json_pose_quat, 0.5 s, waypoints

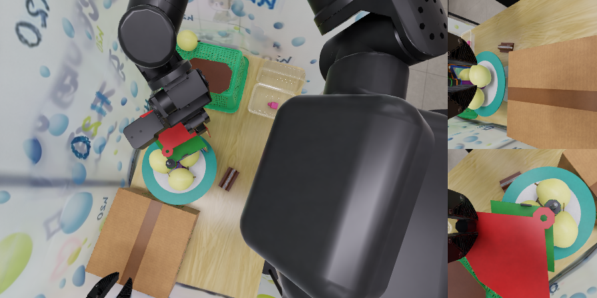R 269 -121 357, 1 -4 -100, 75 -66 3, 16. L 335 296 380, -11 -56 -82, 99 -11 -6, 27. Camera 156 19 973, 4 -15 -99, -97 -25 0
{"right": {"position": [0.269, -0.121, 0.357], "rotation": [0.020, 0.910, 0.414, -0.003], "gripper": 0.016}, "left": {"position": [0.335, 0.296, 0.380], "rotation": [0.178, 0.704, 0.643, -0.243], "gripper": 0.027}}

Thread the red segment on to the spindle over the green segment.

{"right": {"position": [0.267, -0.111, 0.345], "rotation": [0.022, 0.910, 0.415, -0.005], "gripper": 0.000}, "left": {"rotation": [0.178, 0.703, 0.644, -0.243], "gripper": 0.028}}
